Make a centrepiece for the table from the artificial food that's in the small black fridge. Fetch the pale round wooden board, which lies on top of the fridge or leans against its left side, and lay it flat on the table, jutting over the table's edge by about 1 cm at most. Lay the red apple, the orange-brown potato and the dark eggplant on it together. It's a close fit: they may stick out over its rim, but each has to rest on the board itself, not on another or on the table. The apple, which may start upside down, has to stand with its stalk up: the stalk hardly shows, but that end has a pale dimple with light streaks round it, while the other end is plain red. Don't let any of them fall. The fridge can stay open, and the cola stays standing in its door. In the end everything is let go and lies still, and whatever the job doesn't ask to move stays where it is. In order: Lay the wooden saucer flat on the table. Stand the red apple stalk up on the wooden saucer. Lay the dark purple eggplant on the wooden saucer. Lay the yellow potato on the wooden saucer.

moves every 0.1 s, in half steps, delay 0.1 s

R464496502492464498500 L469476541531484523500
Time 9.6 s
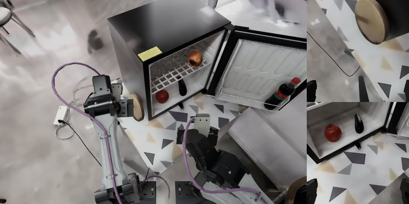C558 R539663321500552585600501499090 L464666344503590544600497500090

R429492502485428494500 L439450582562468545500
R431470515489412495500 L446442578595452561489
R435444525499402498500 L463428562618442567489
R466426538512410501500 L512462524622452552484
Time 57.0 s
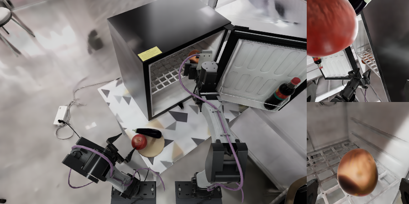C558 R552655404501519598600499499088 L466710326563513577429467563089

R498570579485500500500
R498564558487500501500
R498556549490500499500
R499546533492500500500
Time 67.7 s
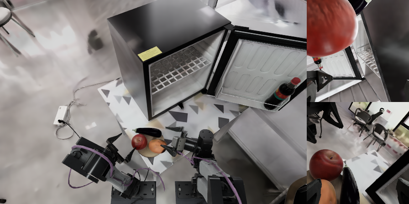C558 R510699328407509535525447581081 L466710326562513577429467563089

hold
hold
hold
hold
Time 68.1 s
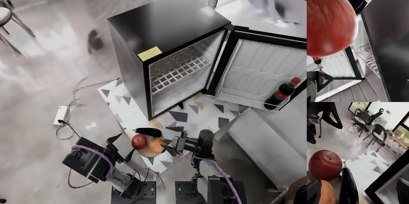C558 R510699328407509535525446581081 L466710326562513577429467563089

hold
hold
hold
hold
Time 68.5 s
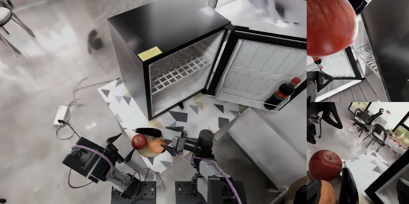C558 R510699328407509535525446581081 L466710326562513577429467563089

hold
hold
hold
hold
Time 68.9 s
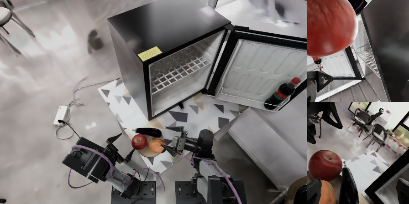C558 R510699328407509535525446581081 L466710326562513577429467563089

hold
hold
hold
hold
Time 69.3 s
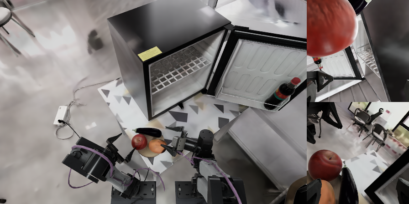C558 R510699328407509535525446581081 L466710326562513577429467563089

done
